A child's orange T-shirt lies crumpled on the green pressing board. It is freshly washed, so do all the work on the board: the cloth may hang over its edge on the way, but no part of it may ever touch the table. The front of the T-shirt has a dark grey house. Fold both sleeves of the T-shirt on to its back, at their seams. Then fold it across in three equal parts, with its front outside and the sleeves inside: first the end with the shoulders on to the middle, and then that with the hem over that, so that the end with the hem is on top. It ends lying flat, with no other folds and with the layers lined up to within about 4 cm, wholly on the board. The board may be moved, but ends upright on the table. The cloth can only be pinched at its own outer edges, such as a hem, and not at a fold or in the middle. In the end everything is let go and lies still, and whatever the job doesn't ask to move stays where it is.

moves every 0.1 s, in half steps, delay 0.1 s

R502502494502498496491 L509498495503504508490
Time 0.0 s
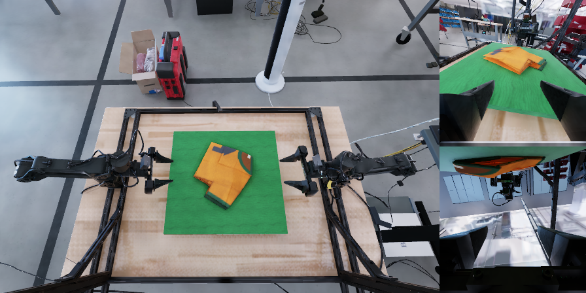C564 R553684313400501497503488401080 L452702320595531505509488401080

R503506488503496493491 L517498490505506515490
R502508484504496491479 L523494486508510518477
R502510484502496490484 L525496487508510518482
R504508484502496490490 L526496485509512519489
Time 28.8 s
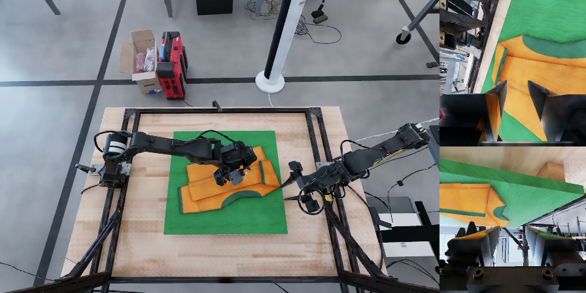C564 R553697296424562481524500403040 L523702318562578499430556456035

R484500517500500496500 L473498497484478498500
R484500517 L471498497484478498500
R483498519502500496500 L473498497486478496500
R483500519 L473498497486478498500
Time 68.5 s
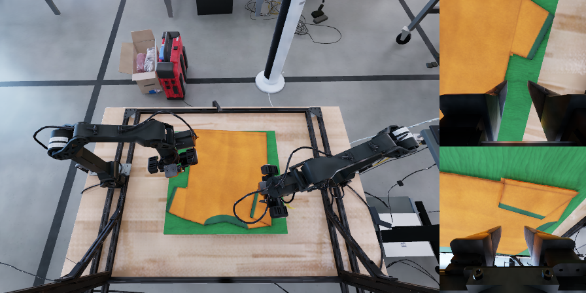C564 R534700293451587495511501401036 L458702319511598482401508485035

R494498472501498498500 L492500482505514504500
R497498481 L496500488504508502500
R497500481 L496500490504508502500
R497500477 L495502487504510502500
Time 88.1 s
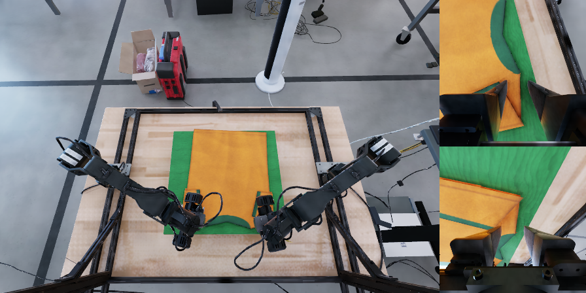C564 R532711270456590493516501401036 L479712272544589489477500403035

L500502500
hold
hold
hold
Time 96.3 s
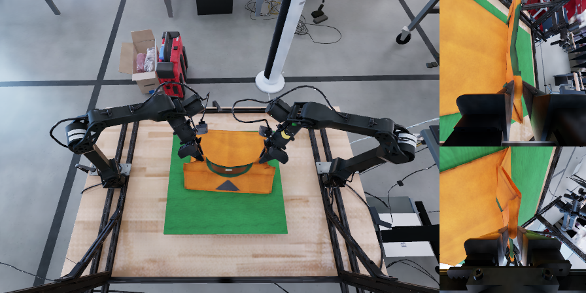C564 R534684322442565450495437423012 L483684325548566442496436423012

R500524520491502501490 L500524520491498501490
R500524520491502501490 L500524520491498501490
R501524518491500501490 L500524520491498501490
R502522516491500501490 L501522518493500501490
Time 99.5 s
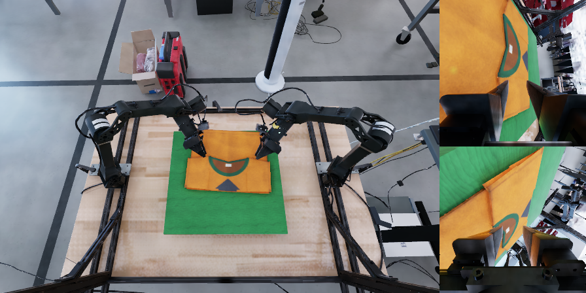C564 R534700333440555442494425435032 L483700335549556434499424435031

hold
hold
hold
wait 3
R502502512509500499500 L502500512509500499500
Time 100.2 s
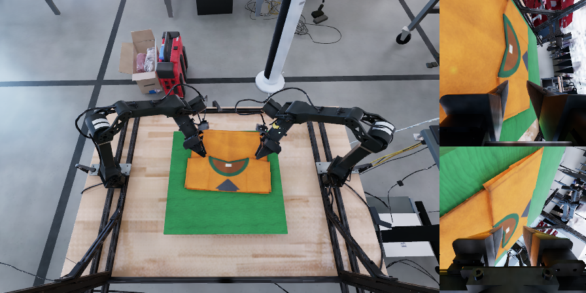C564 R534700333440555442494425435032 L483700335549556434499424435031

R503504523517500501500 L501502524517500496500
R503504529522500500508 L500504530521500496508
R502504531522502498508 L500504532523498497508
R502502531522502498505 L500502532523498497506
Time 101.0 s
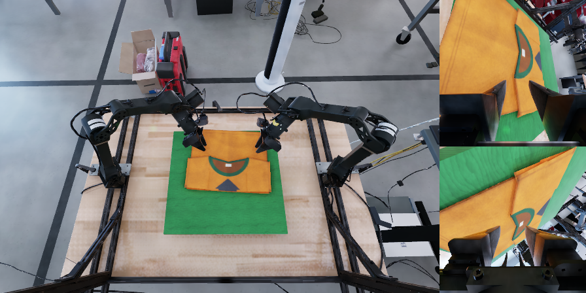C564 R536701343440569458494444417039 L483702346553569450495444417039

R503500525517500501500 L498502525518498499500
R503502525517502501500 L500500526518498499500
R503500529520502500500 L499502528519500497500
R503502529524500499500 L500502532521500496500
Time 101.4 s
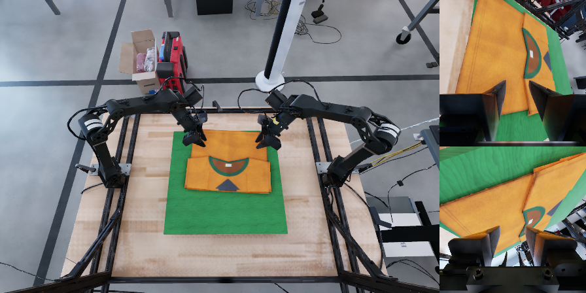C564 R536701348440573467494454411039 L483702350554574459495454411039

R503502523518500499500 L501500524517500496500
R503500525517500501500 L499502523519500497500
R504502528520500500500 L499500528520500498500
R502500531524502499500 L500500532523500497500
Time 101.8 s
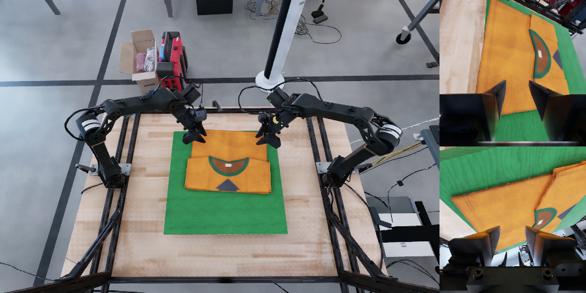C564 R537702354440577478494469405039 L483702357556577470493468405039

R503500525518502499500 L498500525517498496500
R503502523517500501500 L499504523519498497500
R504506528520500500500 L499504528520500498500
R505506530524500499500 L500504532523500497500
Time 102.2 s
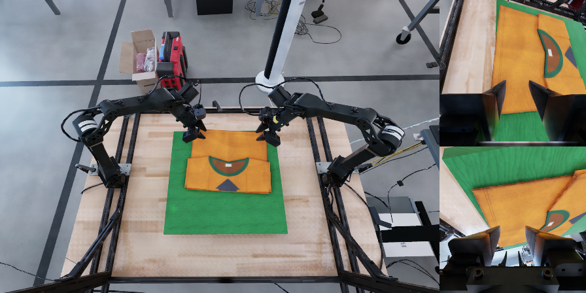C564 R537702359440579489494482402039 L483703362558580481493482402039

R503506523518500499500 L499504523517500496500
R502506520513500501500 L499506519512500498500
R502510520509502499500 L499510519509500499500
R503514519509500499500 L500510522509500499500
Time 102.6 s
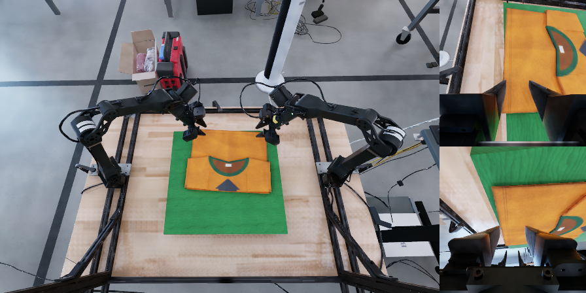C564 R538703364440580498494492401039 L483704367559580489493492401039

R503512519509500499500 L499510519509500499500
R502510516509500499500 L498508514509500499500
R502508512 L500508511
R501510507 L501508509
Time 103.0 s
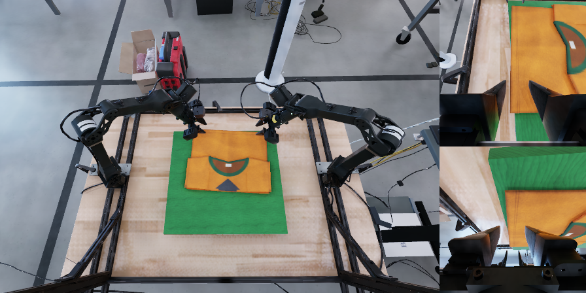C564 R538705367440580502494497400039 L483705370560580493493497400039

R501512507 L501510507
R501512507 L499510508
R501510507 L499510508
R502510505 L500508506
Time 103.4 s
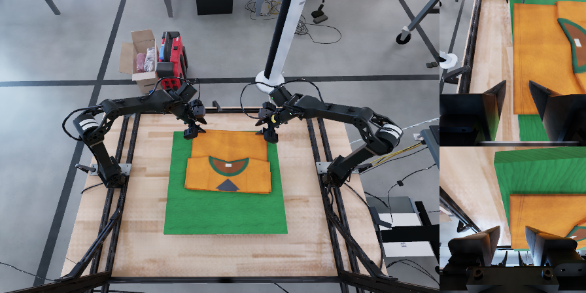C564 R538707368440580502494498400039 L483707371560580493493497400039

R502510505 L500508506
R501510507 L500508506
R500508504 L500506506
R499506502 L499508502
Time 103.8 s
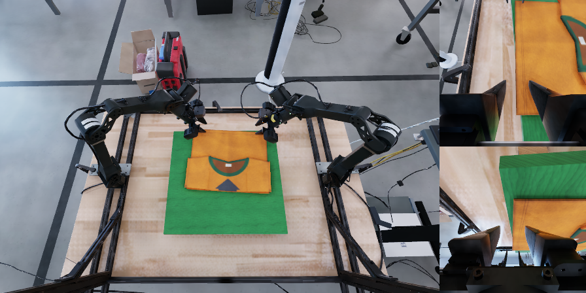C564 R538708369440580502494498400039 L483709372560580493493497400039

R500508500 L500510500
R503512499 L500512500
R502512501 L499510502
R500512500 L498510499
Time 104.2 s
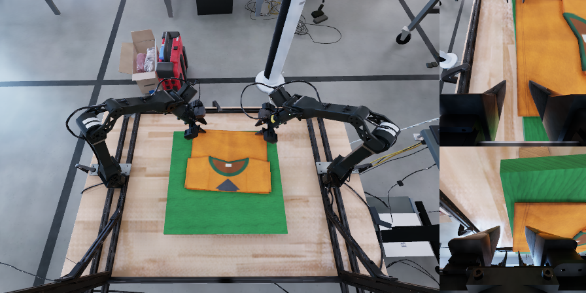C564 R538710369440580502494498400039 L483710373560580493493497400039

R498510499 L498512499
R500508500 L500508500
hold
hold
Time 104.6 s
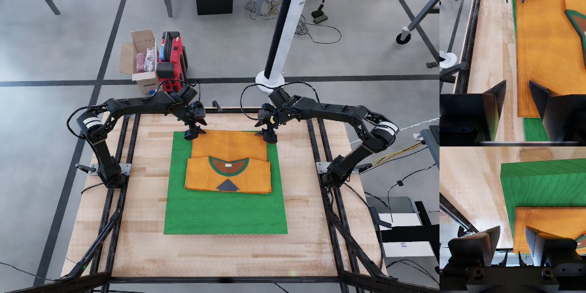C564 R538711369440580502494498400039 L483712373560580493493497400039

hold
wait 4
R500500500500500500461 L500500500500498500460
R500498500500500500461 L500500500501500498460
R500500500500500500474 L499500502500500500473
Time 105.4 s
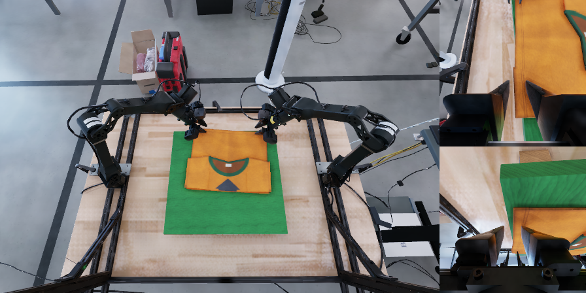C564 R538711369440580502494498400012 L484711373560579494493498400012

R500500500500500500490 L496502498499500502488
R501500498500500500490 L500498500500500500488
R500498500500500500490 L501500498501500498488
hold
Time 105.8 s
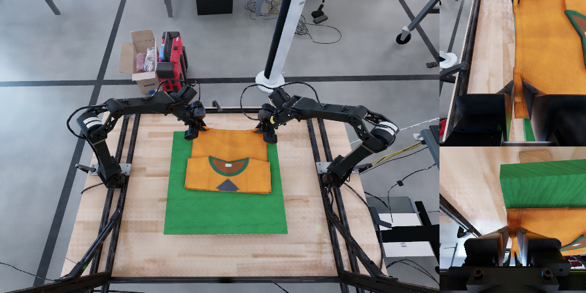C564 R538711369440580502494498400012 L483712373560580493493497400012

hold
hold
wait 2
R500490496 L498488495
R500480489502500501490 L498478490
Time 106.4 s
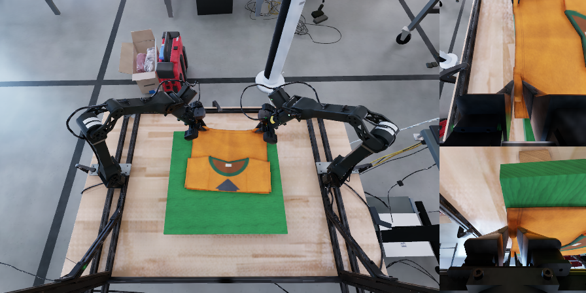C564 R538711369440580502494498400012 L483711372560580494493498400012

R498472488 L501472487
R499474487 L503470488503500499490
R501480492 L501476492
R499480491503500499490 L501476492
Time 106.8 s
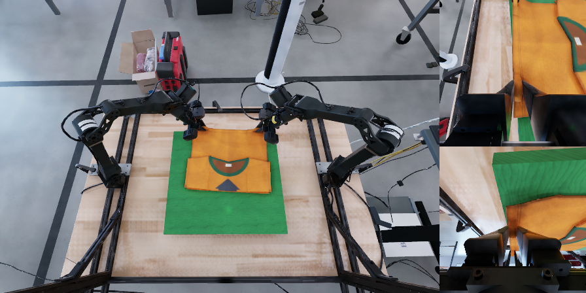C564 R538706367440580502494499400012 L483707370560580494493498400012

R498476488 L500472489503500499490
R499470487 L501470487
R500472489502502501490 L502468486
R500472489 L501470487503500499490
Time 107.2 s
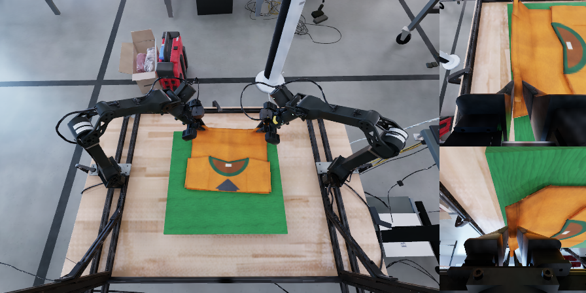C564 R538701364440580504494500400012 L483702368560580495493499400012

R499472487503500499490 L501470487
R499472487 L501468487
R498472488503500499490 L501470487503500499490
R499474487504500502490 L502472486504500500490
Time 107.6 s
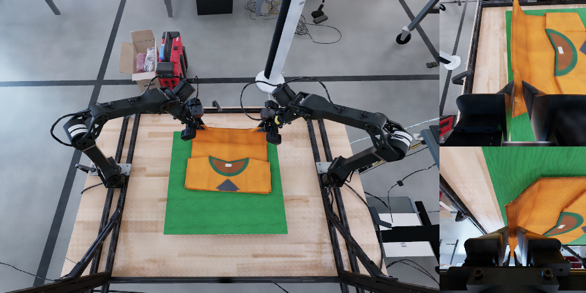C564 R538696362441580505494501400012 L482697366560580496493501400012

R498474484506500500490 L502472486505500498490
R499476482 L501470483505500498490
R500476485504500500490 L501472483505500498490
R500474485 L501472483505500498490
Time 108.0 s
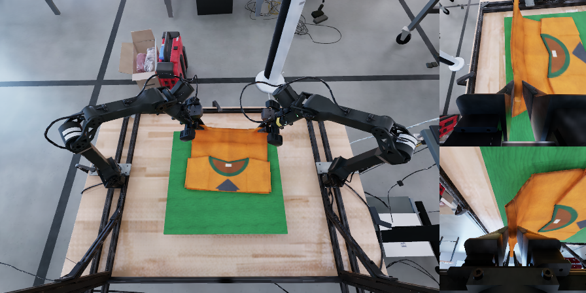C564 R537690359441580507495505400012 L482691362560580499493504400012

R500474485504500500490 L500472485505500498490
R498474484504500500490 L500472485504500500490
R498476484506500500490 L501472483504500500490
R499478482506502500490 L501476481507500499490
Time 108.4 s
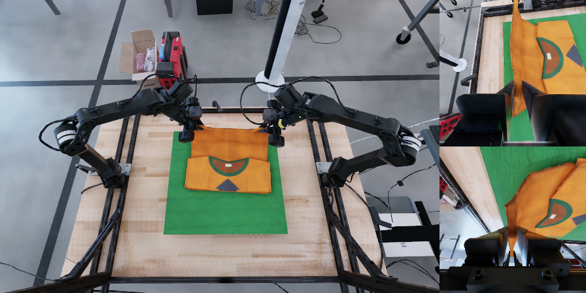C564 R537685356441580510495508400012 L482686359560580502493507401012

R500480480507502499490 L500476478507502499490
R500480478509500499490 L498478478509500499490
R498480478509500499490 L498478478507500499490
R498480478507500499490 L498478478508500497490
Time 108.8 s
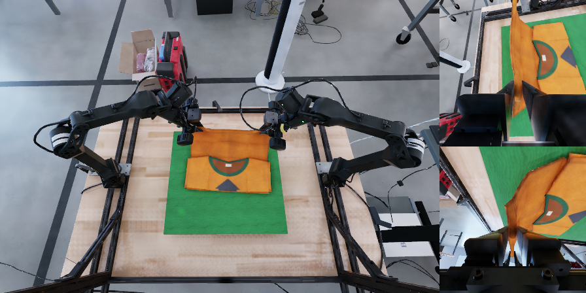C564 R537681351441579514495514401012 L482682355560580506492513401012

R498480478507500499490 L498478478507500499490
R498480478506500500490 L498478478509500499490
R500482480506500500490 L500478478507500499490
R498486478509500499490 L501482477508500497490
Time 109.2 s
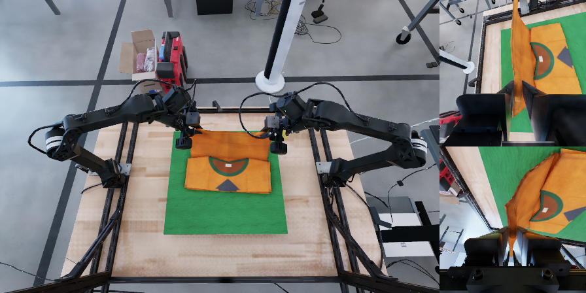C564 R537677347441579518495519402012 L481678350560579510492519402012

R497490475512502498490 L500486474510500498490
R498492473511502500490 L499488471512500498490
R501492472509500499490 L499490471511500500490
R500492474509500499490 L498490473509500499490
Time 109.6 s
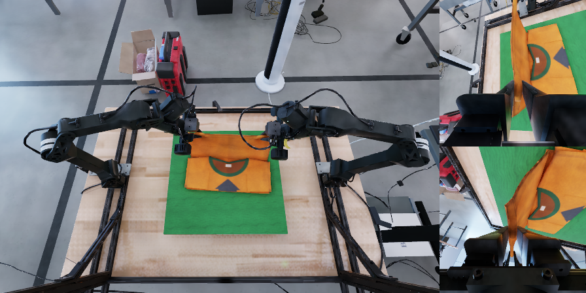C564 R536676341441578523495526403012 L481676345561578516492526404012

R496490472509500499490 L499488471510500498490
R498490473511500500490 L499488471510500498490
R498490473511500500490 L499488471510500498490
R499496471511500500490 L500494474510500498490
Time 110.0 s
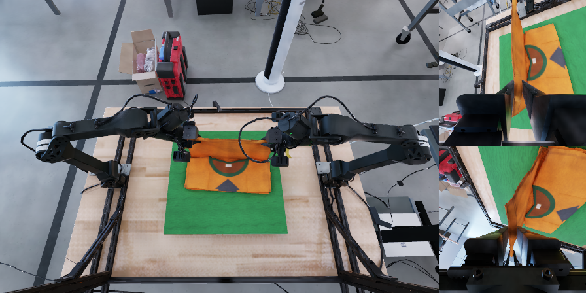C564 R536674336442576529496533406012 L481674339561576521492532406012

R499502471512500498490 L499500471512500498490
R499504471512500498490 L499504471512500498490
R498504473511500500490 L500504470512502498490
R498506473511502500490 L497502471510500498490
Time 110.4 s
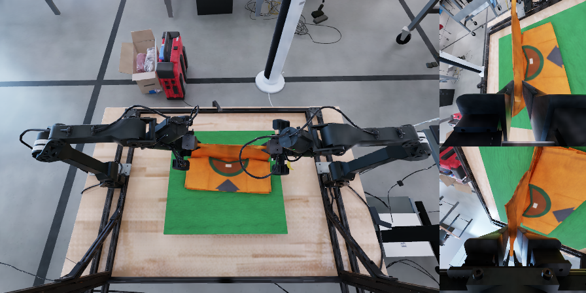C564 R536674330442574535497540409012 L480675334562574526492540409012

R497506471512502498490 L499502471510500498490
R497506471512500498490 L499502471512500498490
R499504476509500499490 L499502476509500499490
R498508478509500499490 L499506476509500499490
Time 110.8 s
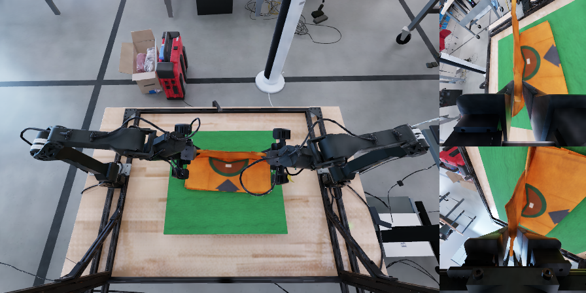C564 R535675325442571540497547412012 L480676328562571532491547412012

R498512478509500499490 L499508476509500499490
R499516476511500500490 L498512473510500498490
R497514475511500500490 L498512473510500498490
R498514473512500498490 L501512472510500498490
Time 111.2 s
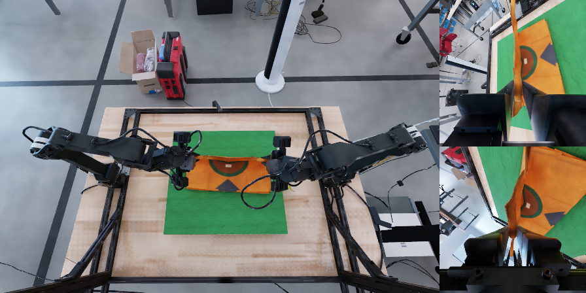C564 R535677320442568545497553415012 L480678324563569536492553415012

R498514473510500498490 L501510472509500499490
R497514475509500499490 L498512473509500499490
R498510478508502501490 L499510476509500499490
R500516480509502499490 L499514476509500499490
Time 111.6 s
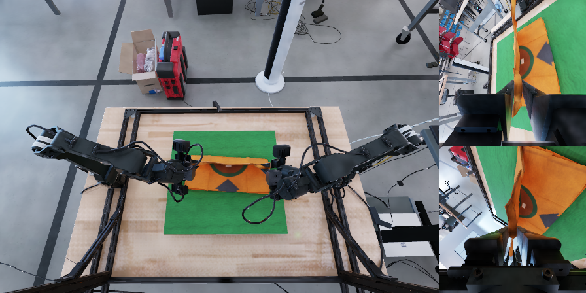C564 R535680315442565549497559419012 L479681318563566541491558419012

R500518480509500499490 L500518478509500499490
R498522480509500499490 L500522478509502499490
R498522480509500499490 L500520480508500497490
R500522480509500499490 L500520480508500497490
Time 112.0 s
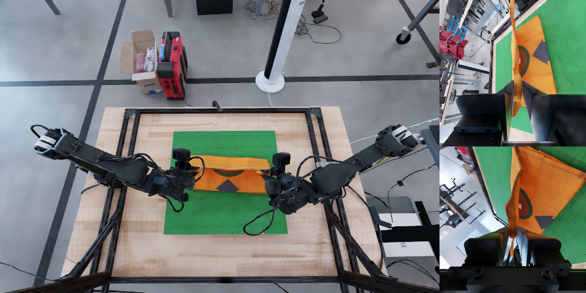C564 R534684311442562553497564423012 L479685315564563545492564423012

R500522480509500499490 L500520478507500499490
R498522480509500499490 L500520478509500499490
R498520480509500499490 L500518480507500499490
R500514489 L498510488
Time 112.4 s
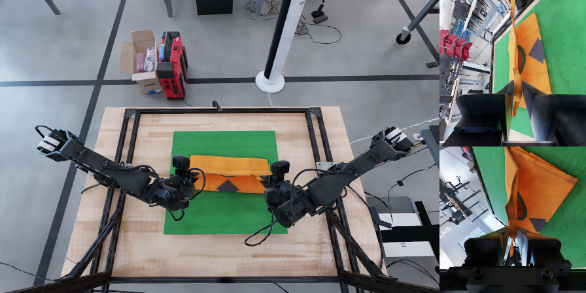C564 R534688307443559557498568427012 L479689311564559549492568427012

R499512491 L499510491503500499490
R499516493504500500490 L500516489504500500490
R499520491 L500518489
R499518491504500500490 L500516489503500499490
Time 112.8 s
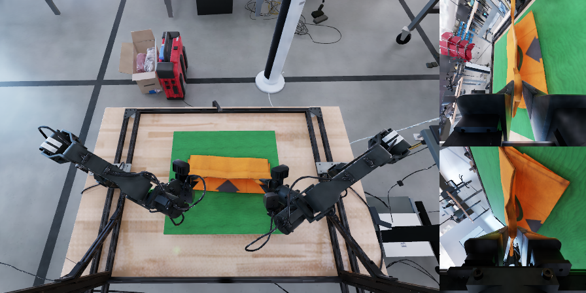C564 R534691305442557558498570429012 L478692309564558550492570429012

R501516492 L500512489
R499512493504502500490 L499512491503500499490
R500512494 L501510492
R498510495 L500512494503500499490
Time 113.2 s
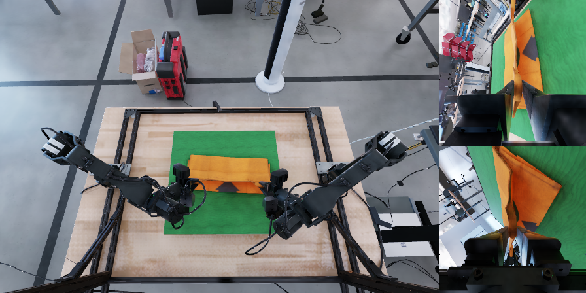C564 R534693304443556560498572431012 L478694308564557551492571430012

R500510496502500501490 L500508494
R500510496 L500508494503500499490
R500510496503500499490 L502508494
R500510496 L500508494
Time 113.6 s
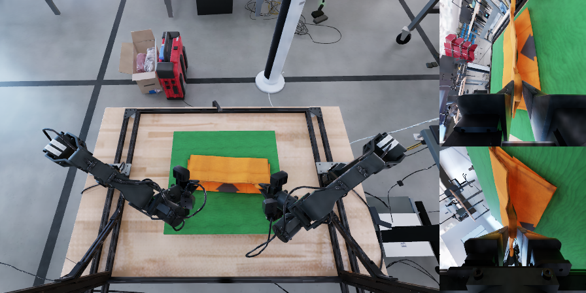C564 R534695303443555560498573431012 L478696306564556552492573432012

R500508496502500501490 L500508494502500501490
R500508496 L500508494
R498508495504500502490 L500508494
R500510496 L502506494501500498490
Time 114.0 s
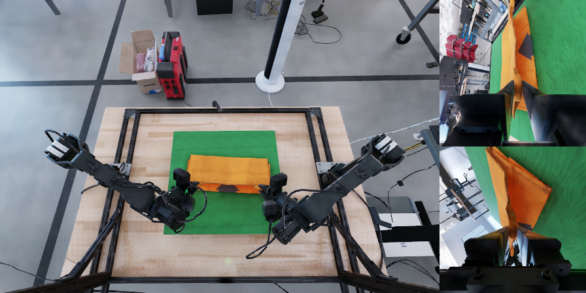C564 R534697302443554561498574432012 L478698306564556553492573433012

R500510494 L500508496
R500510496503500499490 L500508494503500499490
R500506496 L502506496
R499502497500500500522 L501502498500502500521
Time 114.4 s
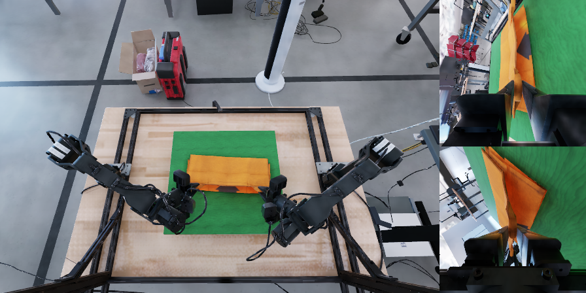C564 R534699301443553562498575434012 L478699305564554554492575434012

R498500499500500500522 L501500498498500499521
R500500500500500500517 L501500498500500500517
hold
hold
